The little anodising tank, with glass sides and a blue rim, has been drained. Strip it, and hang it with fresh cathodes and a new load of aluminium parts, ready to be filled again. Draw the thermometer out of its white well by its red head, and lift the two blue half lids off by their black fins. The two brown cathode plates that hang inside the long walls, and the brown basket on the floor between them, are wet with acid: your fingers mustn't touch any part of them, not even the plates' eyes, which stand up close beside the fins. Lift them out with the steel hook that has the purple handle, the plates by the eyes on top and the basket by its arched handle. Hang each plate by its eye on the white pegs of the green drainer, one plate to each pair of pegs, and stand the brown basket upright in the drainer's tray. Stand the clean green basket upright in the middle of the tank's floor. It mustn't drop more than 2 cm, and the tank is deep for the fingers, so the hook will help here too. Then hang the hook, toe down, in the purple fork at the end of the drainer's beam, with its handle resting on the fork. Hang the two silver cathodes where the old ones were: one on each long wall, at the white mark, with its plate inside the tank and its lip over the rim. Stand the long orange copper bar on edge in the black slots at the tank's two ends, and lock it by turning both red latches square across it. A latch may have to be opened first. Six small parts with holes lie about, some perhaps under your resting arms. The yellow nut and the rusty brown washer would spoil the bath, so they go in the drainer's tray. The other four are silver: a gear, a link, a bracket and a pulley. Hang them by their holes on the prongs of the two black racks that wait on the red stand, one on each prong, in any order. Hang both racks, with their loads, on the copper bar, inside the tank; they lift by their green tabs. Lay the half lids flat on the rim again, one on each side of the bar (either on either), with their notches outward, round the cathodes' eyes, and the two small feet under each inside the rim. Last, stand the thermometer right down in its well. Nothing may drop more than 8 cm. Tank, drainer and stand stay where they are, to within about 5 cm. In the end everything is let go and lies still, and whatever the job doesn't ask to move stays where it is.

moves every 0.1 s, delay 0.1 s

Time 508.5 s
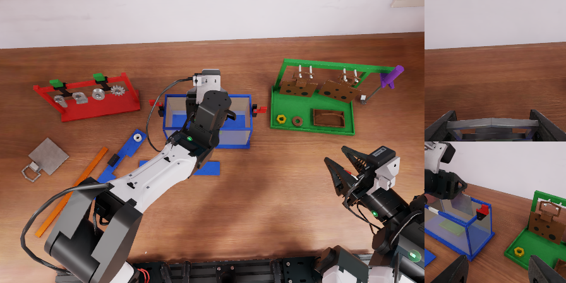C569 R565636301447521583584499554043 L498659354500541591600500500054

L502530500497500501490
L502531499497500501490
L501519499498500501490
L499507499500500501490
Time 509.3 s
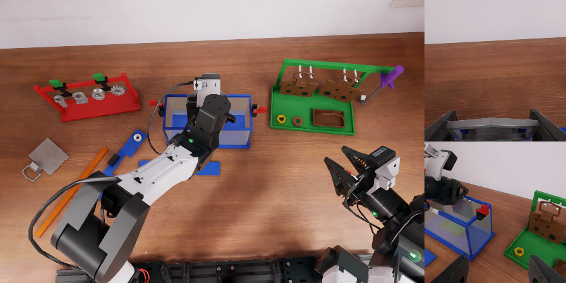C569 R565636301447521583584499554043 L498662354500541591600500500054

L499505500
L499505499
L500505499
L500505499
L500505499
L500505500
L500505499
L500505499
L500505499
L500505500499500501516
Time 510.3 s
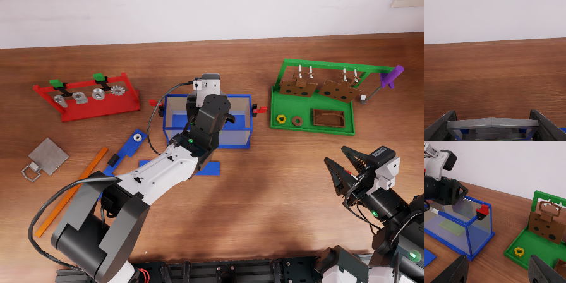C569 R565636301447521583584499554043 L498662354500541591600500500054

L500505499499500501516
L500504500499500501513
L500504500
L500504500
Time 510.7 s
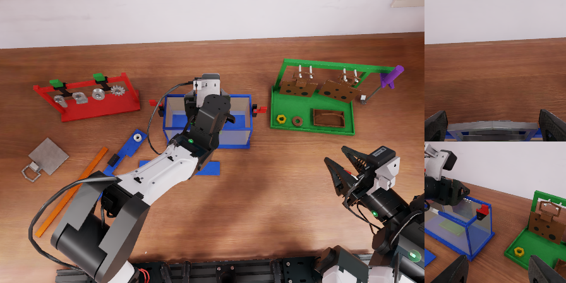C569 R565636301447521583584499554043 L498662354500541591600500500068

L500504500
L501494490500500500500
L502484481501500499500
L501477469
L501472463
L502482471
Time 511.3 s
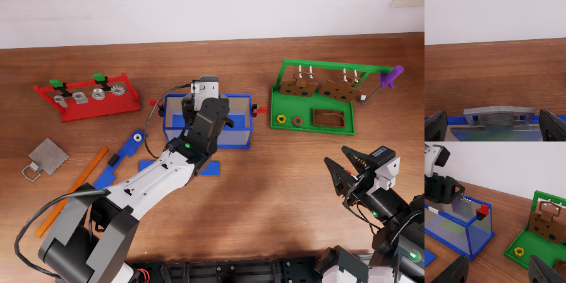C569 R565636301447521583584499554043 L498656347500540592600500500068

L489493475496501501500
L476503474491503504500
L479503478492504503500
L477500483492505501494
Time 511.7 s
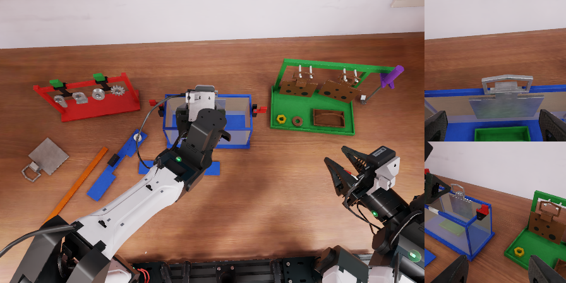C569 R565636301447521583584499554043 L492653338500545589600502498068

L473507482488506503494
L467512480486508504500
L479507486491507502500
L481506485490509501495
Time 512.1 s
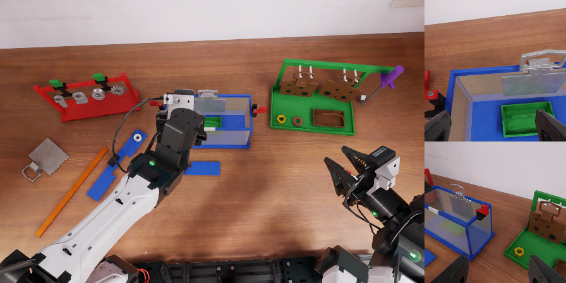C569 R565636301447521583584499554043 L480654333500555584600505496063

L477511482487510503495
L469511479486510503500
L482506485491509502500
L483502487491510501500
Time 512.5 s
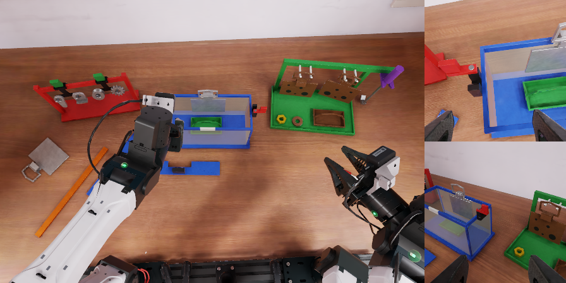C569 R565636301447521583584499554043 L470656328502565576599508491058

L477501486490510502500
L470494487490510502500
L475489491492511501492
L479489493494512501492
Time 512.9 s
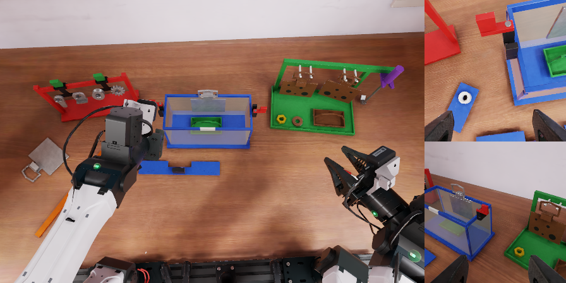C569 R565636301447521583584499554043 L458659321503577564599509485054

L480494493493512501500
L479496491492511502500
L476495492492511502495
L473497491491512502495
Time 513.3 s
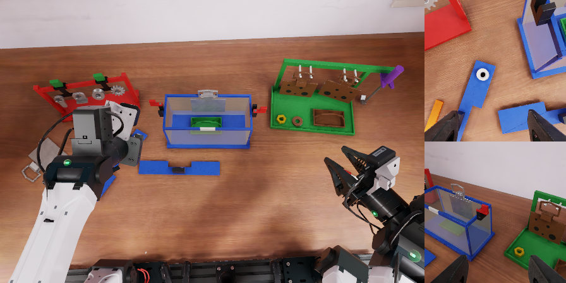C569 R565636301447521583584500554043 L448660315504584553597509479048

L470500490490512503500
L480500495493511502500
L479500496493511502500
L475500493491511502500
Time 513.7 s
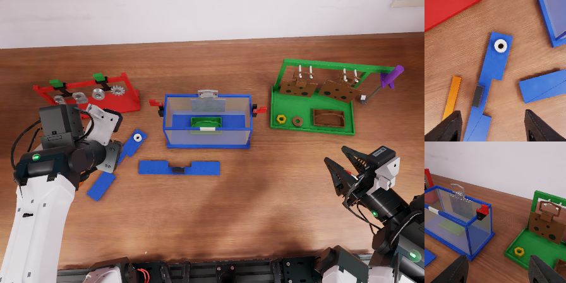C569 R565636301447521583584500554043 L437661310504590542595509471046

L467502490489511502500
L476500495493510502500
L478500497494510502500
L477500494493510502500
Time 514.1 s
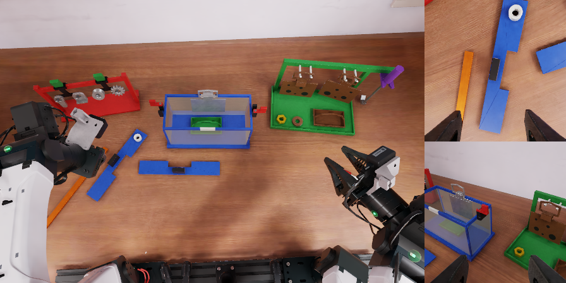C569 R565636301447521583584500554043 L427662305504595531593508465046

L470502492491509503500
L468503491490509504500
L464504490489509504500
L461506488488509505500
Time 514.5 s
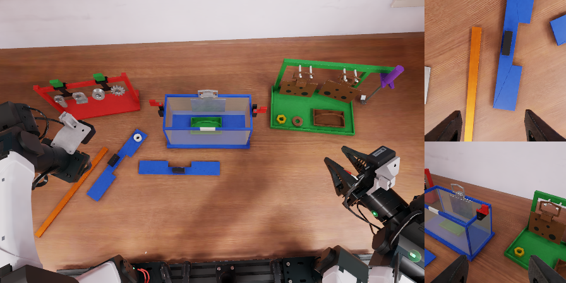C569 R565636301447521583584500554043 L417663300503598519591505459046

L459507486487510505500
L470505490490509504500
L475513491491508503500
L480519491492507502500
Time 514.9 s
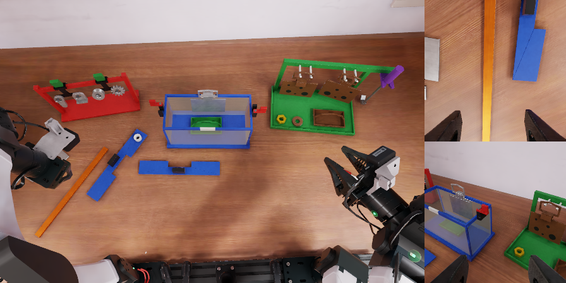C569 R565636301447521583584500554043 L407666295500600508588504453046

L482523490491505500500
L486523490492505500500
L490521491493504499500
L495521493494503499500
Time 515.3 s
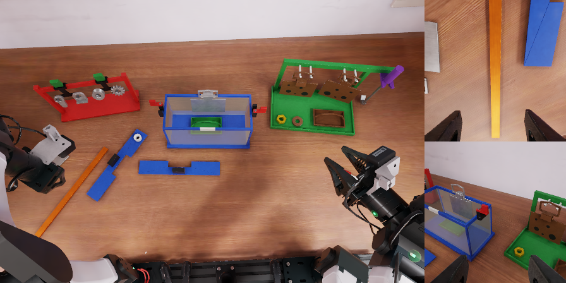C569 R565636301447521583584500554043 L401671292498600502586502449046

L499521495495502498500
L501520495495501498500
L502519496496501497500
L501518496496501498500
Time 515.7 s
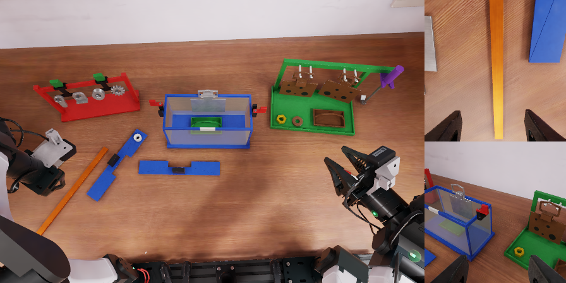C569 R565636301447521583584500554043 L400674292498600500586502448046

L502512497498500498500
L503505498499500498500
L503504498
L503504499
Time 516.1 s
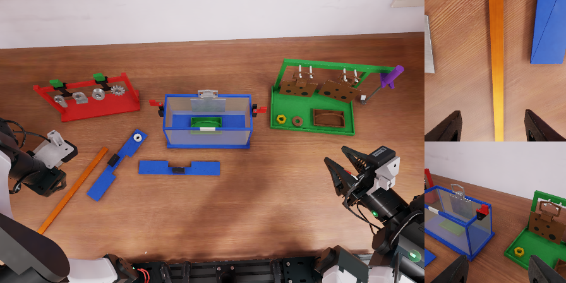C569 R565636301447521583584500554043 L400675292498600500585502448046

L503504499
L503504499
L503504499
L503504499
L503504499
L503503499
L502503500
L502502500
L502502500
L502502500
L502502500
L502502500
L502502500
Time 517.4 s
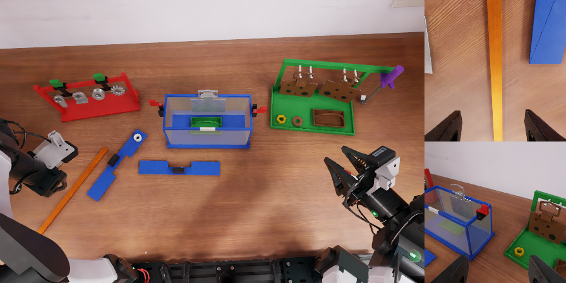C569 R565636301447521583584500554043 L401676292498600500585502448046

L501502500
L501502500
L501502499
hold
hold
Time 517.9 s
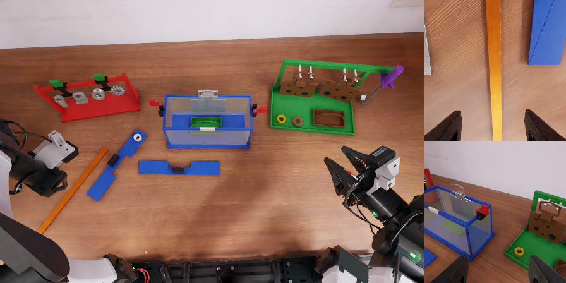C569 R565636301447521583584500554043 L401676292499600500585501448046

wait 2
L500511500500499499500
L500521500
L501533500499498498500
L501537499
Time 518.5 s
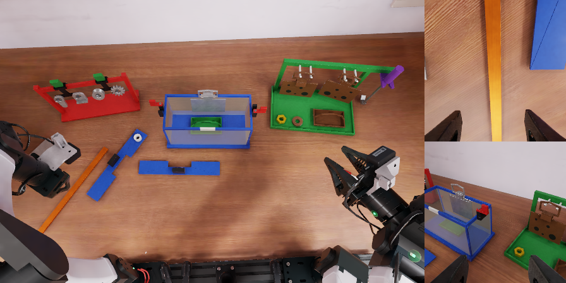C569 R565636301447521583584500554043 L401682292499600500586500448046

L501528499
L501523498
L499520501
L499521500
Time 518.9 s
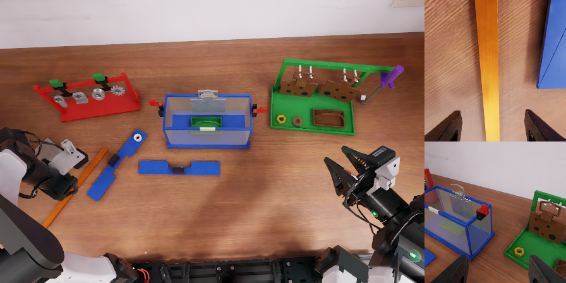C569 R565636301447521583584500554043 L401691291500600499586499448046

L500519499
L500511500
L500508500
L499508501
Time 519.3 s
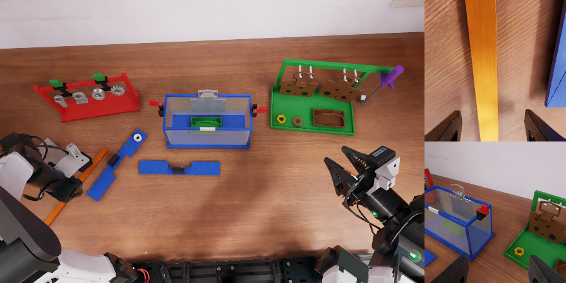C569 R565636301447521583584500554043 L402696291501600499586499448046

L499509501
L499510501
L499507501
L498504501
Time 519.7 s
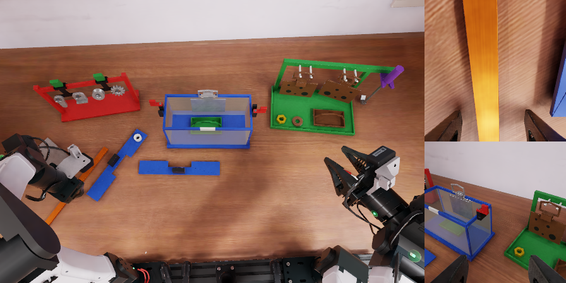C569 R565636301447521583584500554043 L402698291501600499586499449046

L497501502501500502500
L497501502
L497502502
L497501501
L497501501
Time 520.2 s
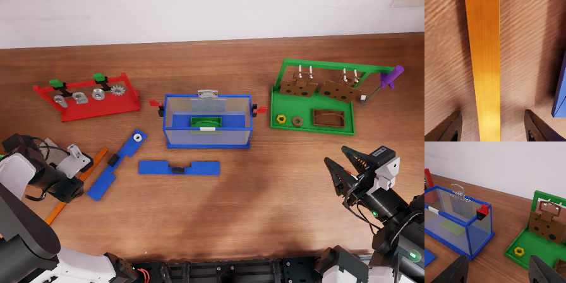C569 R565636301447521583584500554043 L402698291501600499586499449046

L498501501
L497501501
L497501501
L497501501
L498501501
L498501501
L498501501
L498501501
L498501501
L498501501500500501460
L497501501500500501460
L498501500500500501479
L498501500500500501486
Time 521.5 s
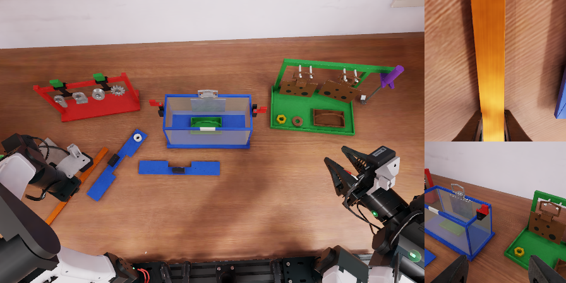C569 R565636301447521583584500554043 L401698291500600500586500449015

L499501500500500501486
L499501500500500501486
L495483504502499503490
L492465509504499505490
L493450511505500506490
L490437517508500509490
L506439516512503509490
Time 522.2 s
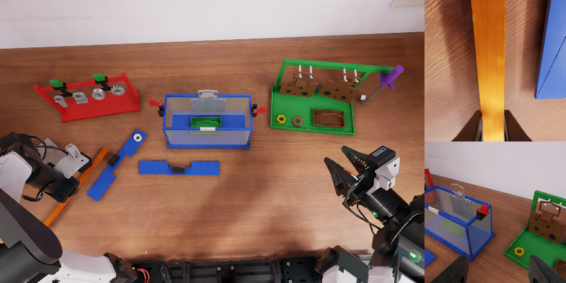C569 R565636301447521583584500554043 L402690290501600498586498449015

L523447511514505509490
L530456510514507509490
L530466507512506508490
L526472507511505507490
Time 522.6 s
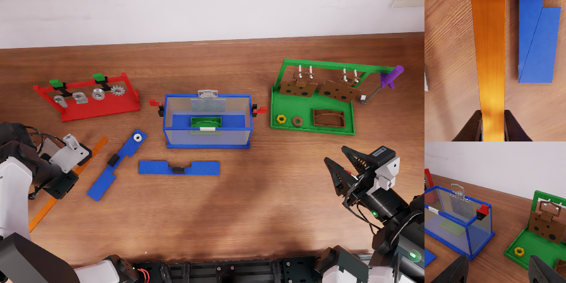C569 R565636301447521583584500554043 L410676293493599512581513443015

L524474506510505507490
L533465507514507509490
L542458508517509511490
L548453510521509513490
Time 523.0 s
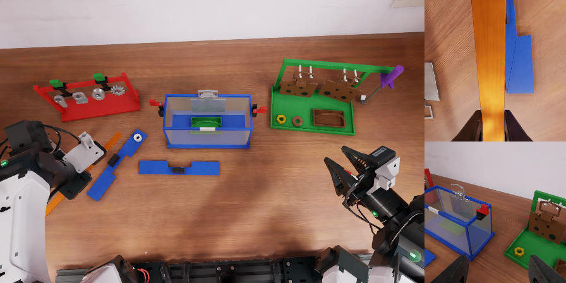C569 R565636301447521583584500554043 L422667296488596525573526437016

L547453511521508513490
L540461510519505511490
L532467512518503510490
L526471512517501510490
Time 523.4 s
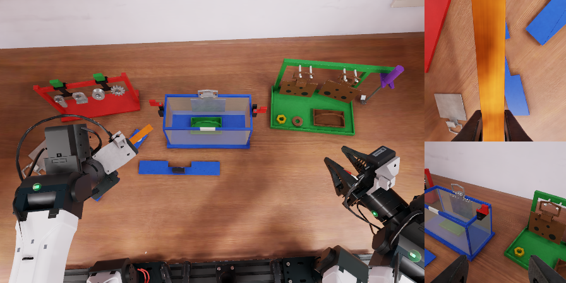C569 R565636301447521583584500554043 L439655300485587546559545433016

L526474513516501510490
L527475515516501510490
L524476516516501510490
L524477518517501510490
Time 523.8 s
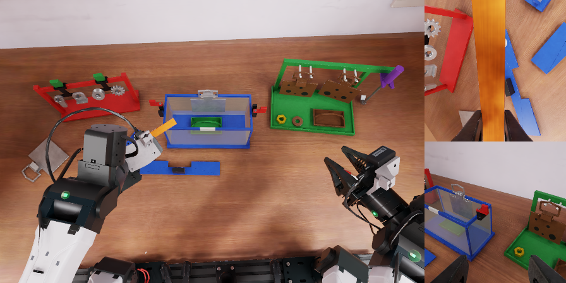C569 R565636301447521583584500554043 L452650305483579559549559435016

L525479520517501510490
L525481519516502510490
L521484518514501510490
L518485517514501509490
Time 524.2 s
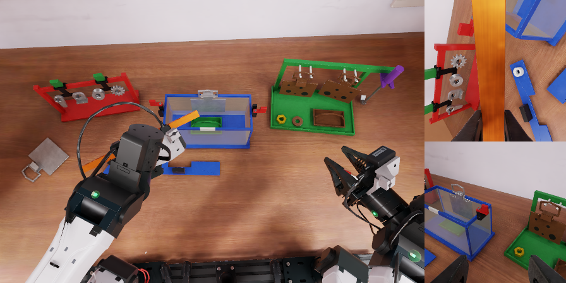C569 R565636301447521583584500554043 L463646312483568572539571442016

L518487517513502510490
L518487516513503510490
L522489519513504511490
L526490522514505512490
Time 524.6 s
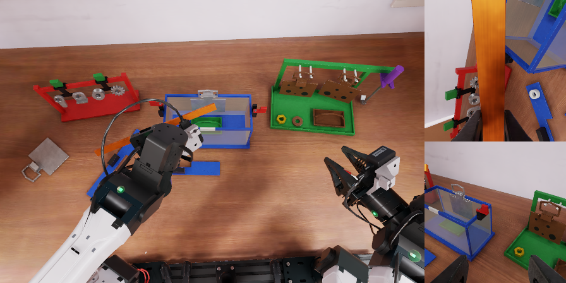C569 R565636301447521583584500554043 L471644319484557581531581450016

L528492523514505513490
L528493523514505513490
L528493522513505513490
L528493522513505514490
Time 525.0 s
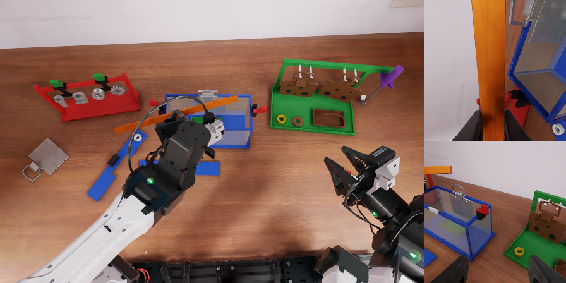C569 R565636301447521583584500554043 L483643328488542590520590461016

L529490522513505513490
L528486522513504511490
L529483522514504510490
L522480516511503508490
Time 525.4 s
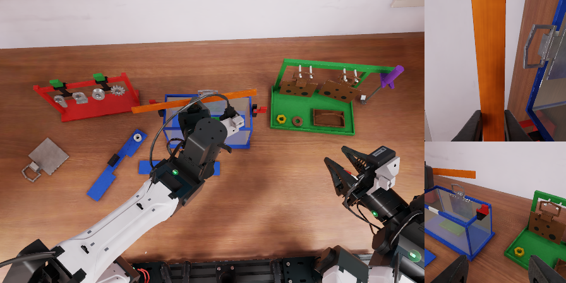C569 R565636301447521583584500554043 L493643337492528596510596473016

L516494509507502507490
L513501506506502505490
L512509504505502503490
L508514500502501504490
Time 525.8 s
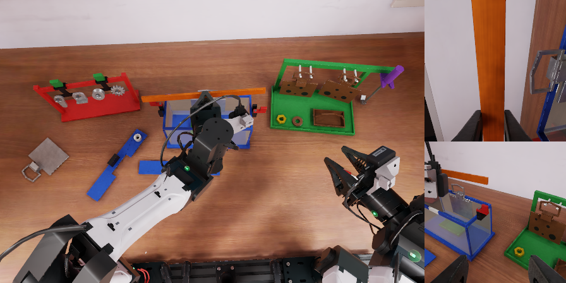C569 R565636301447521583584500554043 L497646340494522597503598478016

L505515498501501503490
L505510498
L504508498
L504504498
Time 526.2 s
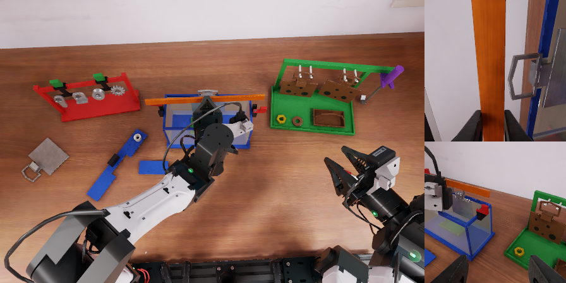C569 R565636301447521583584500554043 L498652340494522597500597478016

L503502498
L503500499
L503502499
L503503499
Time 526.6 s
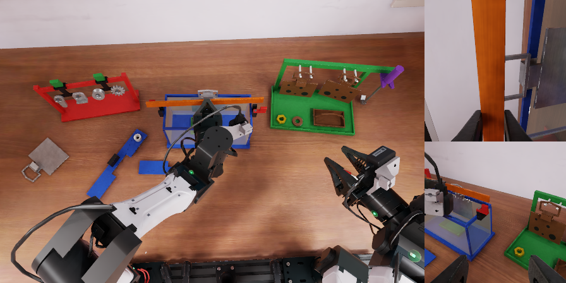C569 R565636301447521583584500554043 L498655340494522597500597477016

L501499500502498499490
L499494500502497499490
L499491500502498498490
L500491500503498498490
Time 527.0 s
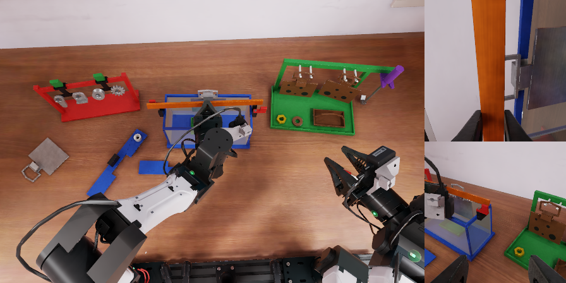C569 R565636301447521583584500554043 L498656340494523597499597477016

L500491500503498498490
L501491500502498498490
L501491500502498498490
L501491500503498498490
L501490500503498498490
L500490500503498498490
L500490500503498498490
L500490500503498498490
L501490500503498498490
L501490500503498498490
L500490500503498498490
L503500500502499498490
L506507499501500499490
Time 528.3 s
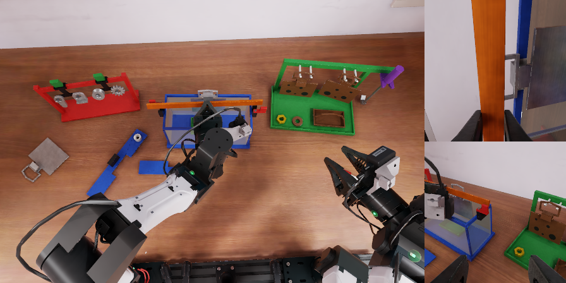C569 R565636301447521583584500554043 L498656340494522597500597478016

L507513498
L506513498499502500490
L504508500501503500490
L503508499500503501490
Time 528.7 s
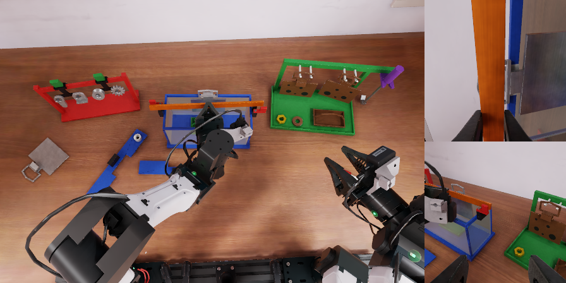C569 R565636301447521583584500554043 L499659341494522597500598478015

L503509499499504501490
L504509498499504502490
L503511498499504502490
L502512499498503503490
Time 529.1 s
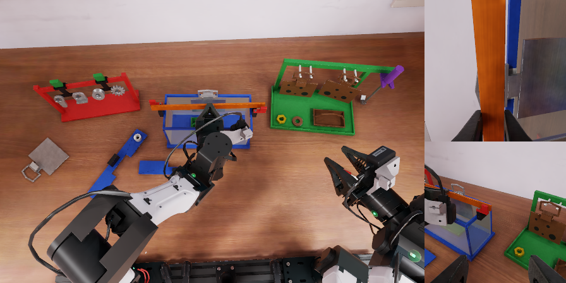C569 R565636301447521582584500554043 L500661340498521598500598479016

L500511500
L499502500500500499490
L498494500502499497490
L498494499502499497490
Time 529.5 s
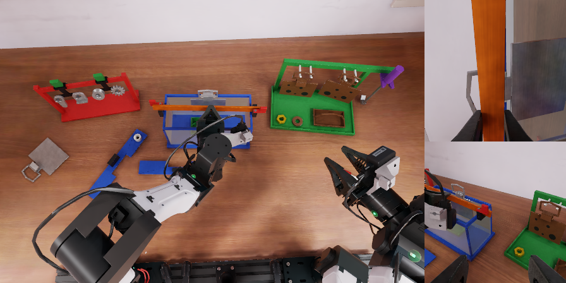C569 R565636301447521583584500554043 L500662340499522598497597478016

L498495499501499497490
L499495500
L498495500
L498495500
L499495500
L499495500
L499495500
L498495500
L498495500
L499495500
L499495500
L499495500
L498495500501499498514
L499495500501499498512
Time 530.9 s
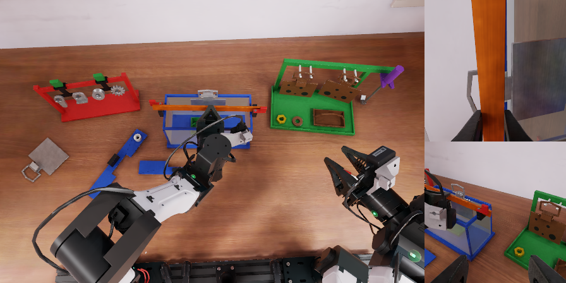C569 R565636301447521582584500554043 L500662340499522598498598478017

L499495500501499498509
hold
hold
hold
